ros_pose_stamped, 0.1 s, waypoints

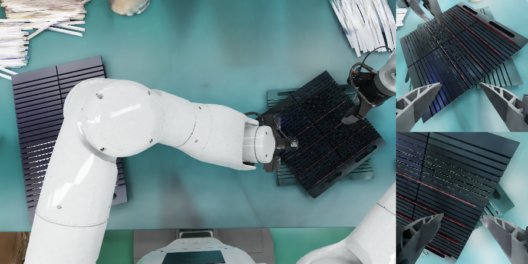R 387 -473 40, -14 10 -99, 79 -59 -17, 79. L 293 -245 40, 13 -51 -85, -98 3 -17, 79. Camera 162 -6 859, 20 -1 -98, -2 -100 0
right_pose: {position: {x: 0.3874, y: -0.4733, z: 0.0400}, orientation: {x: -0.890, y: -0.448, z: 0.041, w: 0.075}}
right_gripper: {position: 0.0788}
left_pose: {position: {x: 0.2933, y: -0.2445, z: 0.0398}, orientation: {x: 0.653, y: -0.706, z: 0.243, w: 0.129}}
left_gripper: {position: 0.0788}

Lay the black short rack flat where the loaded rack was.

right_pose: {position: {x: 0.3848, y: -0.4657, z: 0.0357}, orientation: {x: -0.890, y: -0.447, z: 0.039, w: 0.077}}
left_pose: {position: {x: 0.2997, y: -0.2485, z: 0.0347}, orientation: {x: 0.653, y: -0.705, z: 0.247, w: 0.124}}
